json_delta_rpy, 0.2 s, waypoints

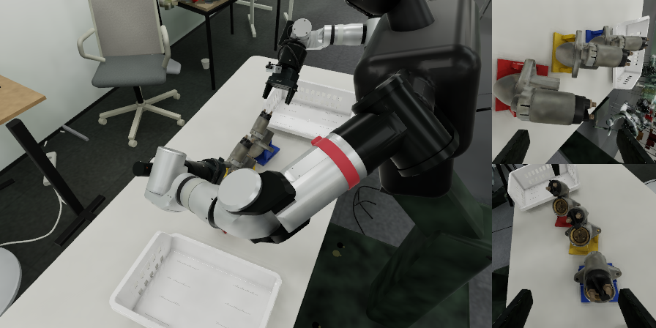R 365 -202 252, 4 75 -66, 95 -23 -19, 89. L 373 203 216, -13 -70 -71, -16 -69 71, 89. Camera 41 691 913, 31 -61 -73, -89 -45 0

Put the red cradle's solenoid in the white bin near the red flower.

{"left": {"position": {"x": 1.9, "y": 3.1, "z": -9.6}, "rotation": {"roll": 4.4, "pitch": 10.4, "yaw": 10.4}}}
